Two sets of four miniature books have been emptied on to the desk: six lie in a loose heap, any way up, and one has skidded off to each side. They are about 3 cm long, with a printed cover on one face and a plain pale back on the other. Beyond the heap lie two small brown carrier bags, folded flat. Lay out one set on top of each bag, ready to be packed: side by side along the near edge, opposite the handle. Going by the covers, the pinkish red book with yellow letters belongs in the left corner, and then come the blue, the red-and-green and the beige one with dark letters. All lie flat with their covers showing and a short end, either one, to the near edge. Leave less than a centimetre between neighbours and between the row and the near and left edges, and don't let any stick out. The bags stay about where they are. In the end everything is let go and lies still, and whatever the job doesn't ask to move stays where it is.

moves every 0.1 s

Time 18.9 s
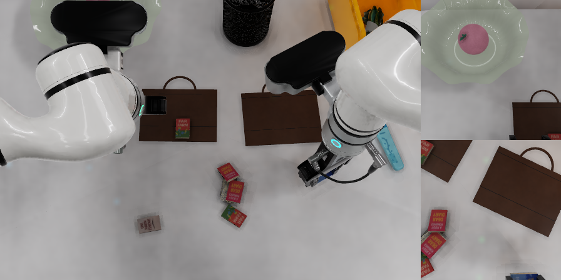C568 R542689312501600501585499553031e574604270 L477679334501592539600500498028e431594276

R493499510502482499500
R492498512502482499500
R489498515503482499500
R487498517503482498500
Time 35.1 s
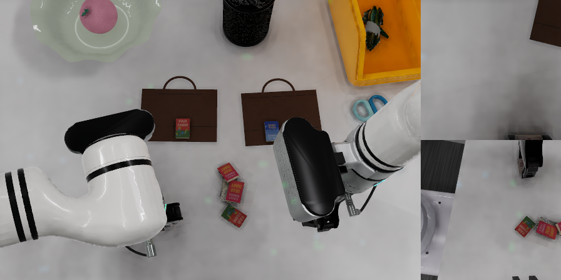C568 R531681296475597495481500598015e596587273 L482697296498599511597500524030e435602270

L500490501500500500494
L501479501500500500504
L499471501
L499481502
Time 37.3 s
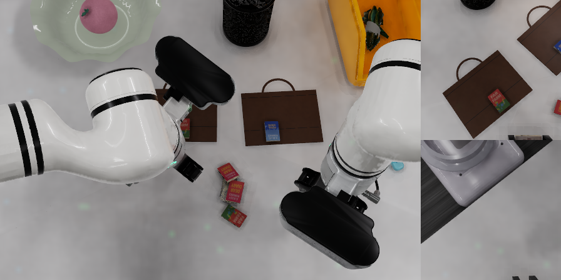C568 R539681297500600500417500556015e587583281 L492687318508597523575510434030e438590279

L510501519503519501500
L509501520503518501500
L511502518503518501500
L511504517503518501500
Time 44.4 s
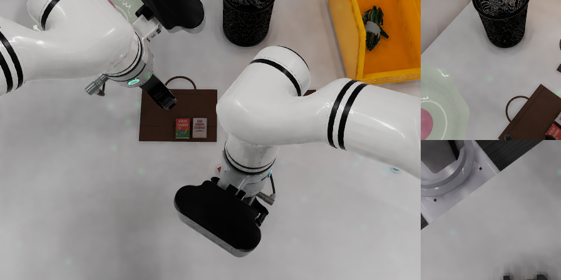C568 R510697297493599490417500555036e557593281 L484681343512595528563515424039e439584283

R502502500500500500490
R502501500500500500495
R502496499500500500495
R502491498500500500495
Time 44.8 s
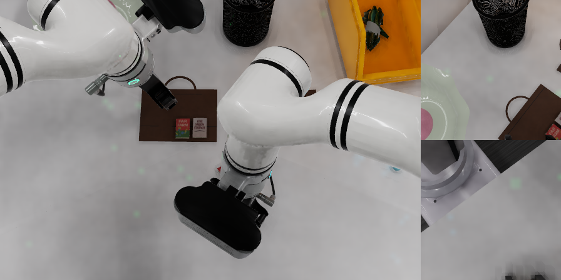C568 R509696296492599489417500555031e558592282 L484681343512595528563515424039e439584283

R503480500500500500505
R503472501
R503481503
R502494504
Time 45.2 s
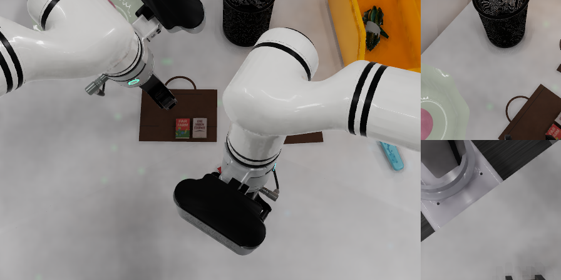C568 R510688296492599489417499555031e561589284 L484681343512595528563515424039e439584283

R502500502
hold
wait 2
R505499507501508500500 L490499500499504498500
R509499514501517501500 L480499499499508495500
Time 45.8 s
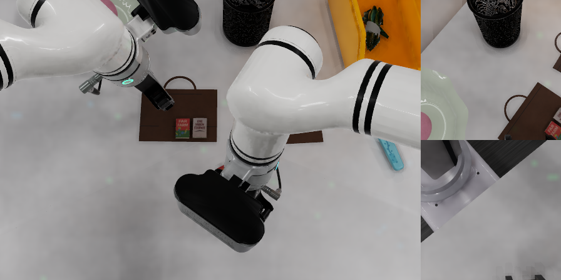C568 R511688298491599490422499562031e563589284 L482680342515595527559513420039e436584282

R514499523501518502500 L468499500499506494500
R516499526501516501500 L464499499498505494500
R514499523501513501500 L468499500499504495500
R514499524501513502500 L469499499499504495500
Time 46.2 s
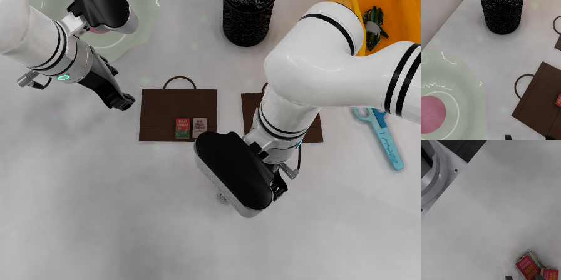C568 R516688307488599494436497577031e567588284 L469680342525594524551508414039e424585279

R518500529501516502500 L470499498498506494500
R515500524501513501500 L475500499498504495500
R514501523501513501500 L490500499
R515502527501516501500
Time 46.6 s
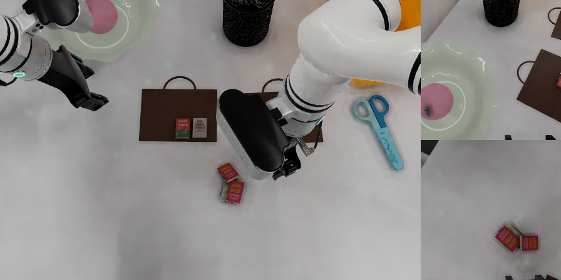C568 R523688318485599498454495588031e570588284 L461680342530593521547505412039e420585277

R515502523501513501500 L502500499
R511503520501511501500 L502500499
R511505520501513502500 L502500500
R510505518501512501500e497505498
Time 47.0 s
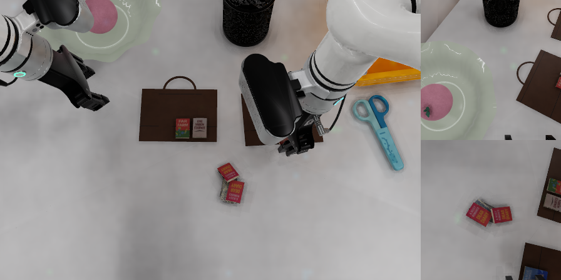C568 R528689327484599502471493595031e569588284 L461680342531593521547504412039e420585277

R504503509501506501500
R503506505501508501500
R504507507500512501500
R505507508500511501500
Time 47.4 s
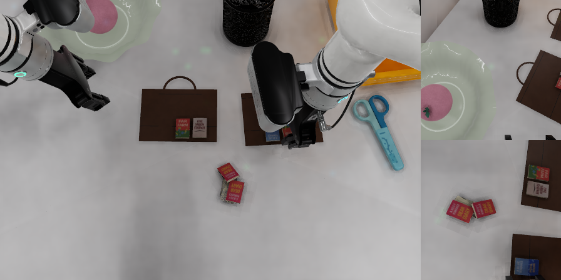C568 R531692330484598505484492598031e569590283 L462680342531593521547504412039e420585277

R501504505501507501500
R500504503501505501500
R502505502500504500500
R503506502500504500500
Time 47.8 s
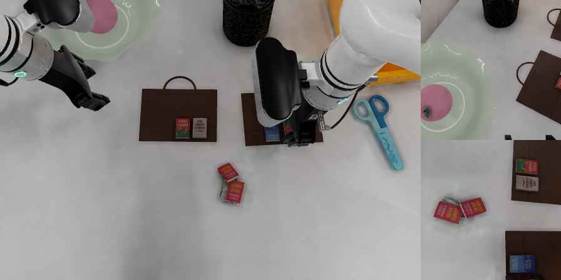C568 R531693331483598507492491599031e568591282 L462680342531593521547504412039e420585277

R500505502501504501500
R500505502
R501506500
R500504500
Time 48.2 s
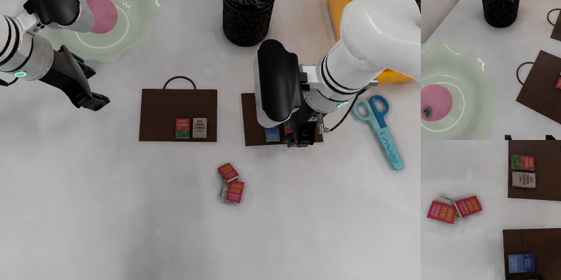C568 R532695332483598508495491599031e568592282 L462680342531593521547504412039e420585277

R498501500
hold
hold
hold
R499500501500500500514
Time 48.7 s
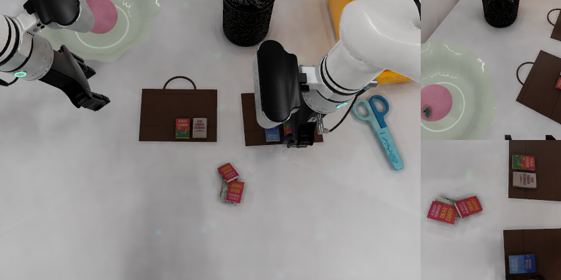C568 R532696332483598508495491599032e568592282 L462680342531593521547504412039e420585277

R499500501500500500509
R499500500500500500505
hold
R500493500
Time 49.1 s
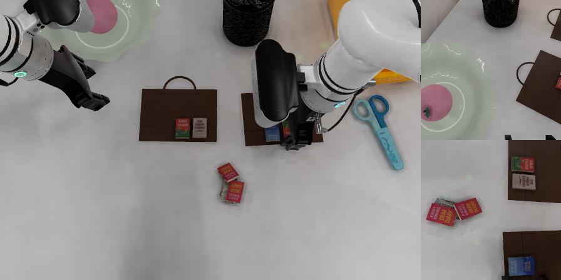C568 R531695332483598508495491599040e568591282 L462680342531593521547504412039e420585277

R501486500
R502485498499508499500
R502488496498516498500
R496489491497517498500
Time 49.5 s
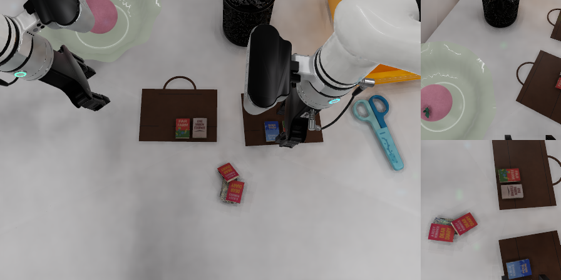C568 R529689330484598509511493599040e572590282 L462680342531593521547504412039e420585277

R494489488497517498500
R491491486498516498500
R491492485498516498500
R490493484497517498500
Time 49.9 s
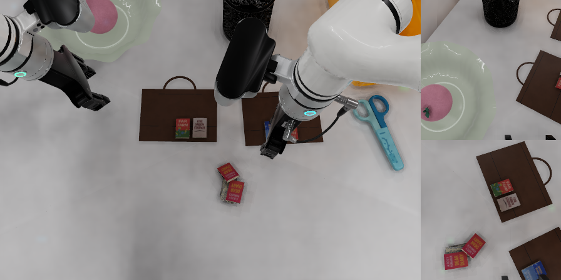C568 R524685324488599508538497593040e572589282 L462680342531593521547504412039e420585277

R490494484497517498500
R487495483498516498500
R486495482498517498500e491508497
R486496482497517499500e489509496
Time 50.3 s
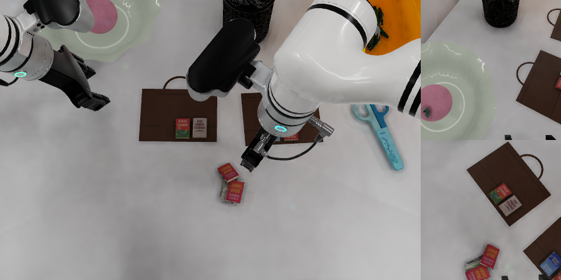C568 R519683318492599507561499579040e569591282 L462680342531593521547504412039e420585277

R487499483497515499500
R492500488498509499500
R492500491499508499500
R494501492499510499500
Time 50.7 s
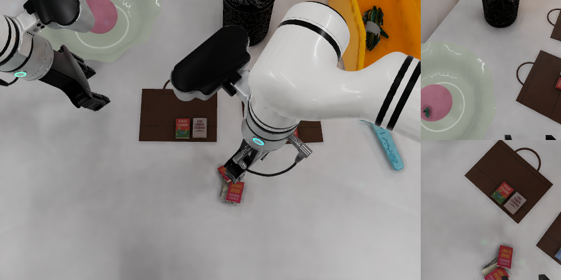C568 R516683313494600506573500569040e566592281 L462680342531593521547504412039e420585277

R493501492499508499500
R494500493499507499500
R496500496499503500500
R498502498499504500500
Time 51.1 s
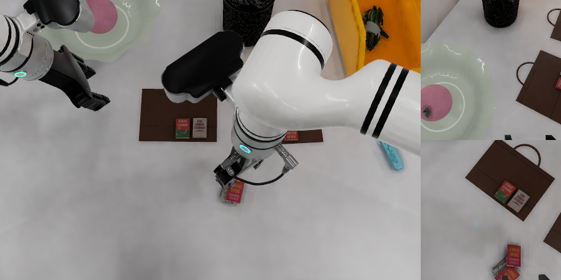C568 R513683311495600505579501561040e564593281 L462680342531593521547504412039e420585277

R499504498499507499500
R498504496499507499500
R497504496499508499500
R498504497499507499500
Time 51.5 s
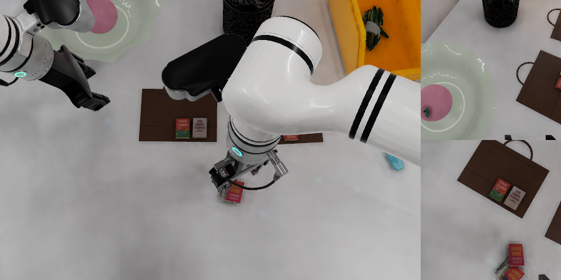C568 R512685309497600504586501551040e562594280 L462680342531593521547504412039e420585277

R499502499
hold
hold
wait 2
R495510510500500500491
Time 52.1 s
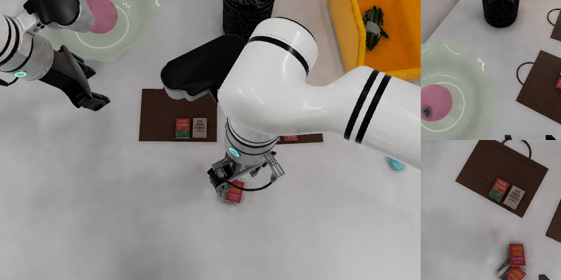C568 R512686310497600503587501550039e560594280 L462680342531593521547504412039e420585277

R489519519500500500491
R489513512500500501495
R491511504
R495516505
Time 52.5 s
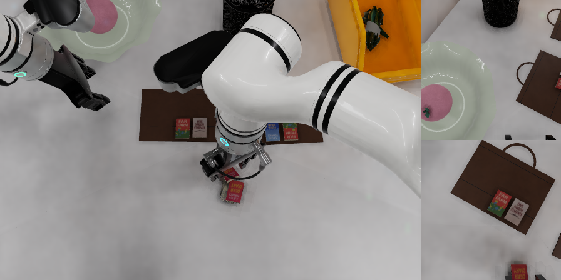C568 R509692315497600504586501550032e553594280 L462680342531593521547504412039e420585277

R496514503
R495510500
R497507500
R499504500
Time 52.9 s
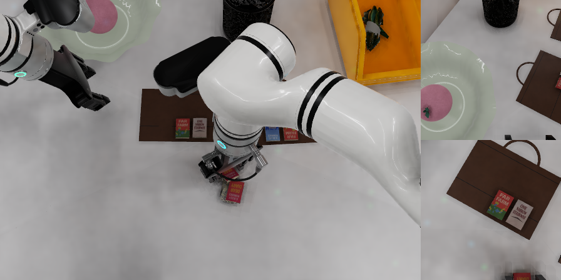C568 R509696316497600503587501550032e549594279 L462680342531593521547504412039e420585277

R498502500500500500482e500495503
R499501500500500500482e500494504
R500499502501500500489
R501499502501500500495
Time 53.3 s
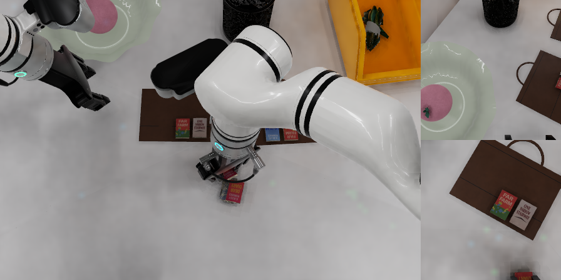C568 R508696315497600504586501550020e549593280 L462680342531593521547504412039e420585277

R501495501500500500495
R502490500500500500495
R501480501500500500505
R502473501
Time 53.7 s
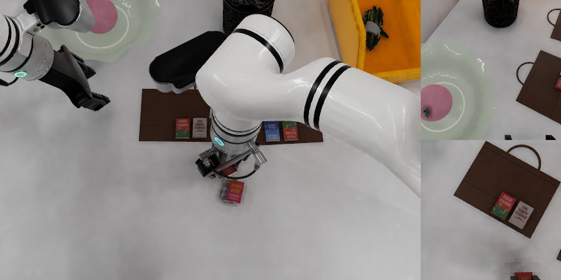C568 R508691315497600503586501551020e552592281 L462680342531593521547504412039e420585277

R502482502
R501493501
hold
hold
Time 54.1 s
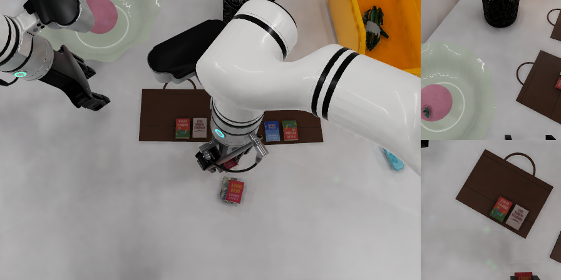C568 R508687316497600504586501551020e553590282 L462680342531593521547504412039e420585277

hold
hold
R504500505505506501500
R507499510510511503500
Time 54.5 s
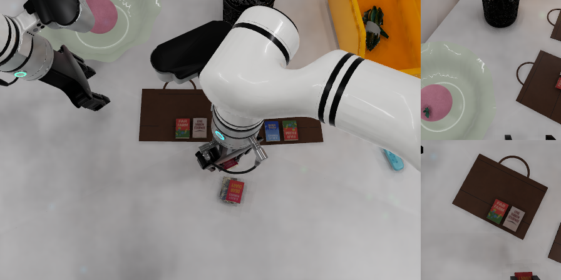C568 R508687317496600509589500545020e556591282 L462680342531593521547504412039e420585277

R513499517512511503500
R517499522512511503500
R518502525512511503500
R517504523511510503500
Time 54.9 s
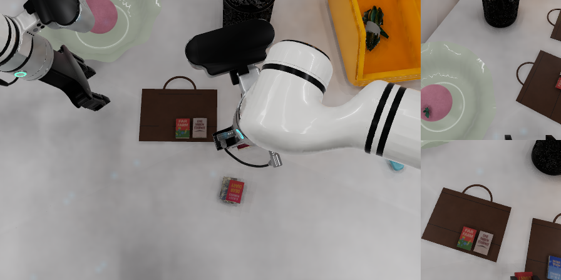C568 R514687326494596526596498529020e566595280 L462680342531593521547504412039e420585277

R512503514507506502500
R508505511507507502500
R507508511509509503500
R505508506507506502500
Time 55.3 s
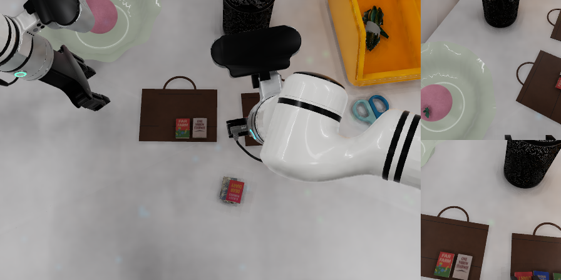C568 R519689331495592538599498517020e570598277 L462680342531593521547504412039e420585277

R502508503507506502500
R500507503508508502500
R499507499507506502500
R498506499504503501500
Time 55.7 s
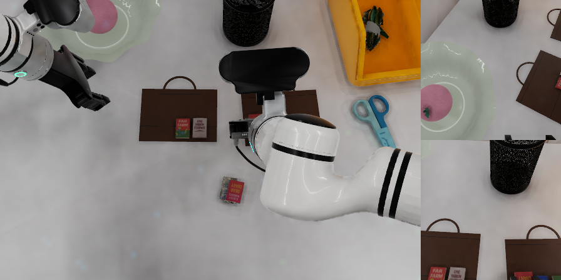C568 R520691333497588547600500507020e570603273 L462680342531593521547504412039e420585277

R499507499502502501500e498496504
R498506500e498493507
R499502503
R500502502
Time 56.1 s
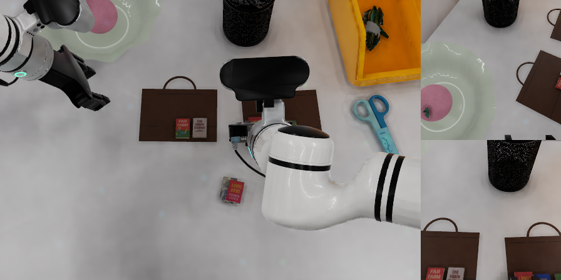C568 R520694333497587549600500505020e569602274 L462680342531593521547504412039e420585277

R499504500
R499503499
R498501499e498495505
R498501499e498495505
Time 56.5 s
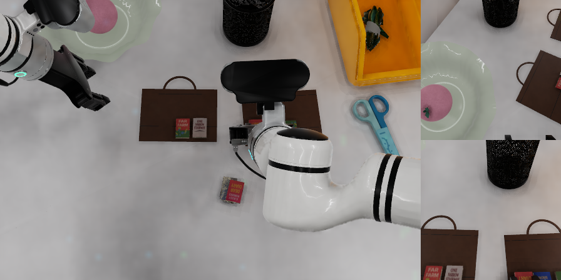C568 R520695333497587549600500505020e569601274 L462680342531593521547504412039e420585277

R498499501
hold
hold
R500500500501500500514
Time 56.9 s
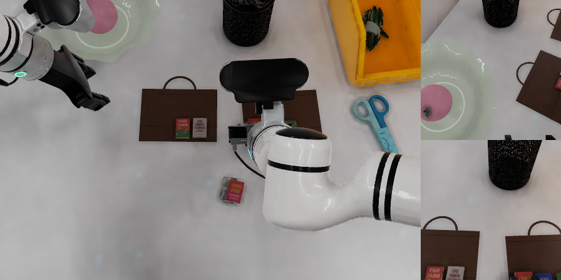C568 R519694333497587549600500505021e569601275 L462680342531593521547504412039e420585277

R500500500500500500509
R500500499499500500505
hold
R500494501 L512500490500506501500
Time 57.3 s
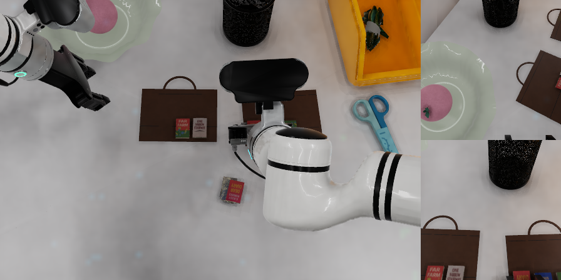C568 R519695333497587549600500506029e569601275 L462680342531593521547504412039e420585277

R500489501 L524499481499512502500
R500489501e503489508 L524499481499513502500
R505489500500495500500e513486509 L523500482499512502508
R510488499499490499500 L526500479499513502508
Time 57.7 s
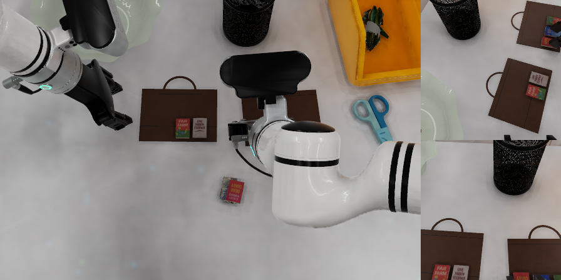C568 R519690332494587548599501511029e572597277 L473679333532594513529504404043e422585278

R515488499499490498500 L529500477499513501506
R512493499499494499500 L518500486499508501500
R514494497499493500500 L517501486499508501500
R520494495499490499500 L523501481500511502500
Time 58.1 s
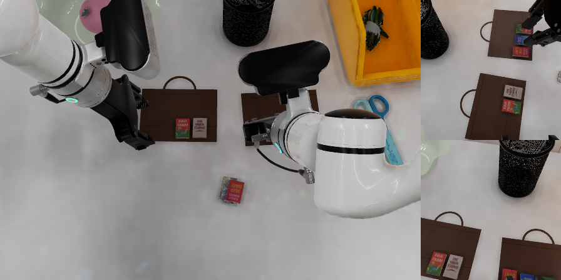C568 R524686331489588546597500524029e581592278 L481679326532595508515503401046e425585279

R526493496499490498500 L530501476499514502500
R518495498499494499500 L519501486499509501500
R517496497499494499500e520492494 L519502486499508501500
R520496494498490499500e524488492 L523504481499511502500
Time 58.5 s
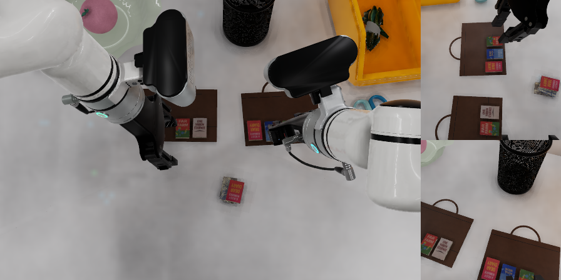C568 R531684329485589543593498537029e590586277 L491680319531595502500502400046e430586280

R525495495498490499500 L531503476499513501500
R518496498499495500500 L519502485500508501500
R520496496499493500500 L517508486500511502500
R525496492498487499500 L520514484499515502500
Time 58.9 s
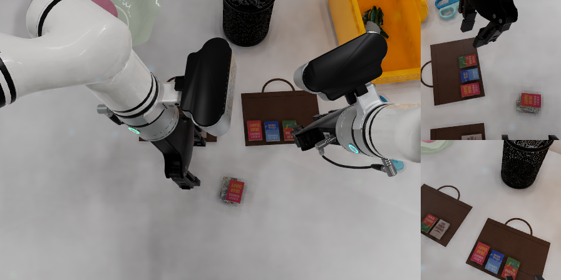C568 R539682327479590539586498550029e598580275 L499683313528596497484501401046e437587281

R527496496498491498500 L521512483498512501500
R523495498499492499500e515485492 L511505490499505500500
R519494497499490500500e515488491 L502501497
R522497496498494500500
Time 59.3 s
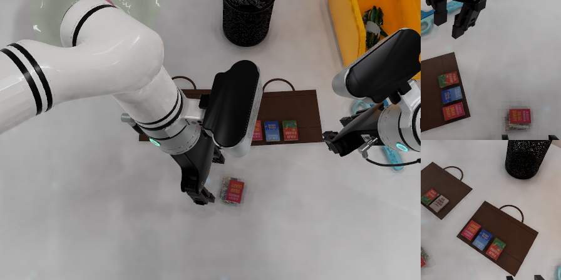C568 R547681325476591534578497562029e604573273 L504685309528596493476500403046e443588281

R517497498499495500500 L498500502
R513497498499494500500 L499500502
R510497500499495500500e507498494
R508497501500497500500e508505491
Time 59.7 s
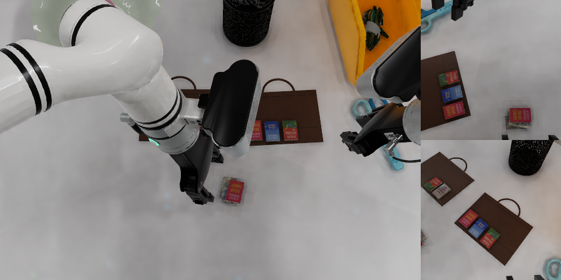C568 R553679325473591531571497570029e607569271 L503685309528596493476500403046e443588281

R507500496499498500500
R507501496498497499500
R506499499499497500500
R506499499499497500500e505504493
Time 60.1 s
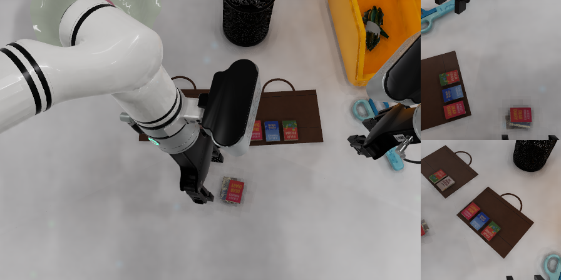C568 R555679324472592528567498574029e608569270 L503685309528596493476500403046e443588281

R506499499499498500500e505505493
R503501498
R500501498
hold
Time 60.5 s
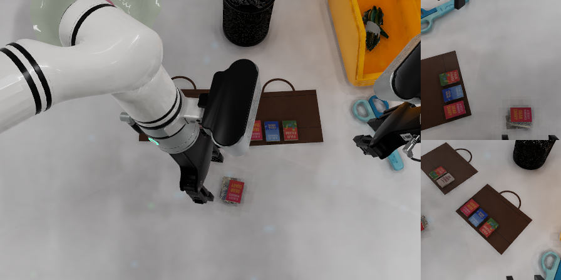C568 R557679324472592527566498575029e609570268 L503685309528596493476500403046e443588281

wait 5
L513505496499499496500
L527510493498498492500
L527515490497499494494
L520517492498500498494
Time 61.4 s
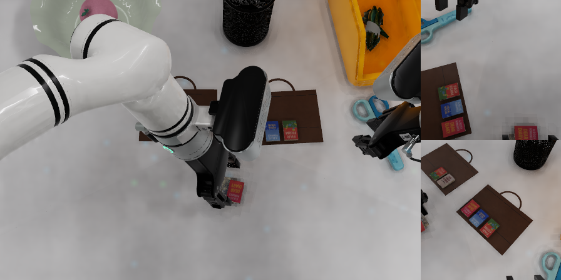C568 R557679324472592527567498575029e609570268 L510689308534594492477500403043e447591279

L513514494
L510510494
L505507497
L504505497
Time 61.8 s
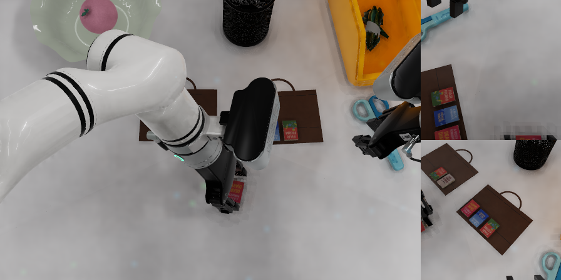C568 R557679324472592527567498575029e609570268 L512693307533594492477500403041e452593278

L503503498
L503502498
L503501498500499499483
L503501498499500499483
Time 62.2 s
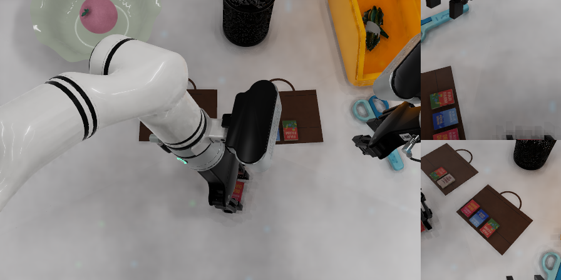C568 R557679324472592527567498575029e609570268 L513694307534594492477500403033e453593277

L500501499499500500489e501497502
L500501498500499500494
L500495498500500500494
L500491498499500500494
